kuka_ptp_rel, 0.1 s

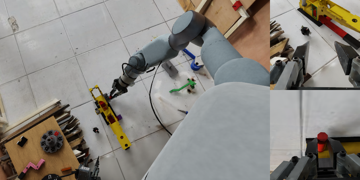R joints -13 53 -85 55 -126 -16 23, 438 -157 20, 20 63 -75, -95 31 1, 16. L joints 85 -43 -10 -96 -12 -5 36, 291 132 145, 35 -74 -57, -91 -42 0, 40. Camera 124 44 1181, 19 -26 -95, -80 -60 0

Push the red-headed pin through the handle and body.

R: PTP_REL {A1 -0.05, A2 -0.02, A3 0.02, A4 0.04, A5 -0.16, A6 -0.30, A7 -0.17}
R: GRIP(0.0)
L: GRIP(39.6)
